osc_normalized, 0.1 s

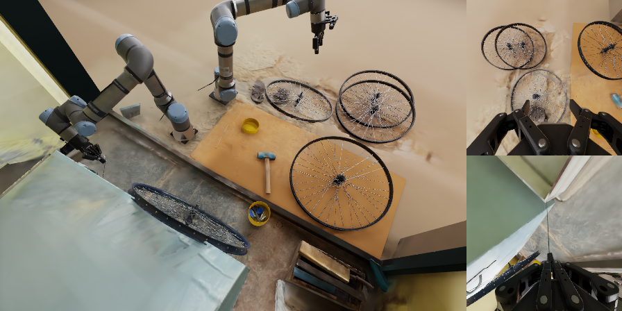R -70 -710 242, 70 3 -71, -55 65 -52, 1. L 510 518 438, 34 6 -94, 17 -99 0, 87. Camera 808 -764 1251, -30 41 -86, 81 59 0

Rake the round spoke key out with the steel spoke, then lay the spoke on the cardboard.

[0.007, -0.148, -0.013, 0.033, -0.039, -0.055, 1.00, 0.000, 0.000, 0.000, 0.000, 0.000, 0.000, -0.99]
